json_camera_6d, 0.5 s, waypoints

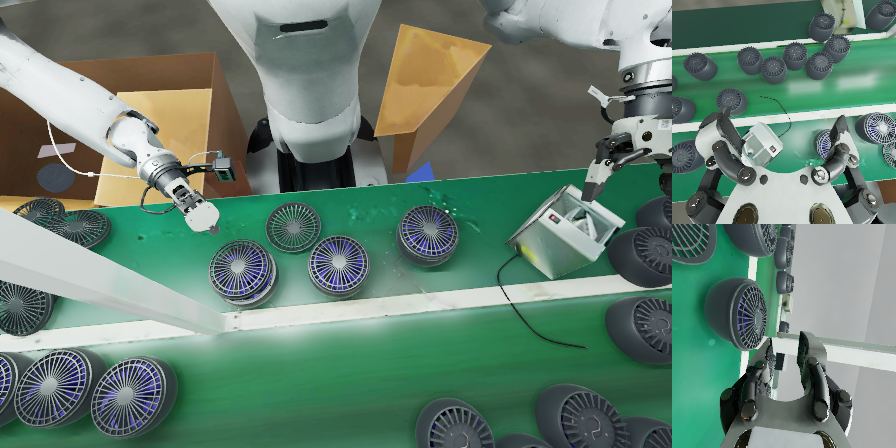R -247 7 632, 69 71 -13, 14 -31 -94, 34. L 408 -26 430, 0 99 17, -100 0 -1, 121. Camera 724, 0 -43 -90
{"right": {"position": [-0.247, 0.007, 0.632], "rotation": [0.707, -0.635, 0.313, 0.141, -0.307, -0.941], "gripper": 0.034}, "left": {"position": [0.408, -0.026, 0.430], "rotation": [0.012, 0.172, -0.985, -1.000, 0.004, -0.012], "gripper": 0.121}}

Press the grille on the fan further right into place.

{"right": {"position": [-0.260, 0.003, 0.630], "rotation": [0.734, -0.611, 0.299, 0.110, -0.327, -0.939], "gripper": 0.035}, "left": {"position": [0.408, -0.026, 0.430], "rotation": [0.014, 0.177, -0.984, -1.000, -0.001, -0.015], "gripper": 0.121}}
